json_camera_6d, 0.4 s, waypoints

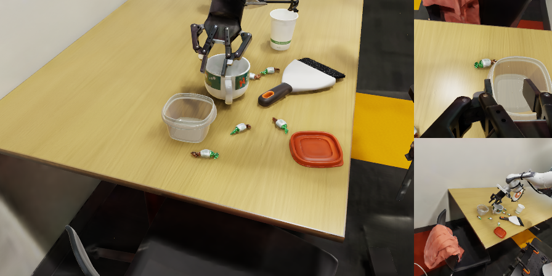R 14 -149 859, -21 98 -3, -97 -20 16, 42. Camera 598, 0 -77 -64
{"arm": {"position": [0.014, -0.149, 0.859], "rotation": [-0.155, -0.062, -0.986, -0.966, -0.201, 0.165], "gripper": 0.042}}

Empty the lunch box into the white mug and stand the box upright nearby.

{"arm": {"position": [0.026, -0.151, 0.855], "rotation": [-0.171, -0.050, -0.984, -0.967, -0.184, 0.178], "gripper": 0.042}}
